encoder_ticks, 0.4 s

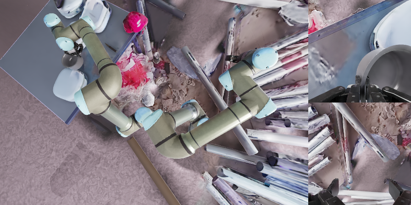R joints 44 -127 109 -95 -71 -40, 371 -282 888, 48 -3 -88, 4 100 -2, 88. L joints 134 -73 74 -92 -81 6, 327 761 762, -10 12 -99, -61 77 16, 9. Camera -109 6 1667, 20 15 -97, 20 -97 -11
2545,605,3294,965,1236,1592,88,3568,1218,2895,999,1121,2115,9

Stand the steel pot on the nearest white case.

2545,605,3294,965,1236,1592,88,3729,1227,2882,1018,1123,2099,0
